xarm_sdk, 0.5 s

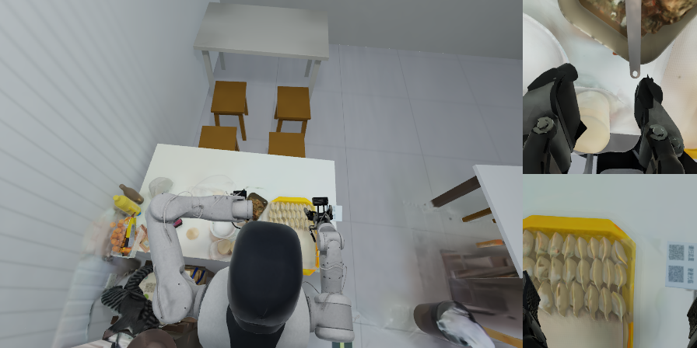R 461 -258 217, 81 9 -58, 13 -99 3, 120. L 393 108 146, 17 2 -99, 14 -99 1, 40. Camera 30 -1 1364, 46 3 -89, 10 -99 2
right.set_servo_cartesian([461.1, -258.3, 217.2, 177.1, -54.4, 10.0])
right.set_gripper_position(850)
left.set_servo_cartesian([392.6, 107.6, 146.5, 179.6, -9.6, 7.9])
left.set_gripper_position(282)

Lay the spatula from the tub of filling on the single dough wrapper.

left.set_servo_cartesian([386.7, 89.7, 128.6, 180.0, -11.2, 9.8])
left.set_gripper_position(268)
